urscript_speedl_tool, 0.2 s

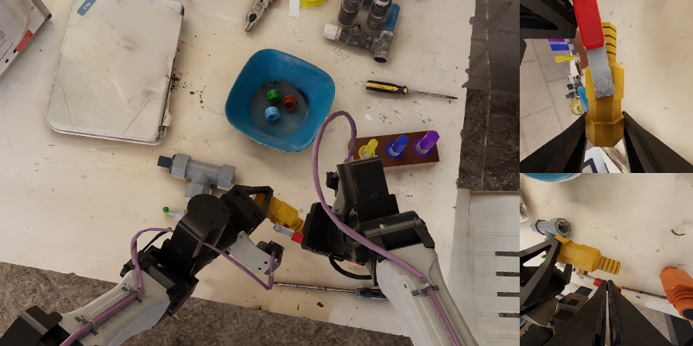R 80 897 124, -40 91 13, 88 42 -23, 2. L -1 915 180, 59 58 56, -45 81 -37, 40. Camera 990, 0 97 24, 100 0 0

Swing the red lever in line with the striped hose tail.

speedl(in_tool([-0.012, 0.007, 0.010, 0.07, 0.03, 0.03]), a=5) # right
rq_move(252) # right
speedl(in_tool([0.001, 0.000, 0.000, 0.00, 0.00, 0.00]), a=5) # left
rq_move(255) # left
